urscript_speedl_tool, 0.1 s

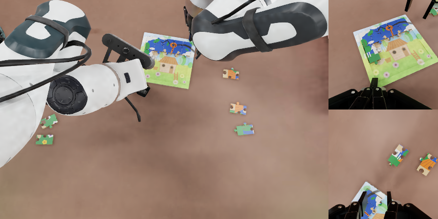R 95 817 468, -1 100 5, 44 5 -90, 38. L -64 846 387, 28 83 48, 83 4 -55, 0. Camera 866, 1 94 33, 100 -1 0

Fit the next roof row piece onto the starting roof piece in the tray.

speedl(in_tool([0.110, 0.019, 0.014, 0.00, 0.06, 0.83]), a=5) # right
rq_move(147) # right
speedl(in_tool([0.000, 0.000, 0.000, 0.00, 0.00, 0.00]), a=5) # left
rq_move(255) # left
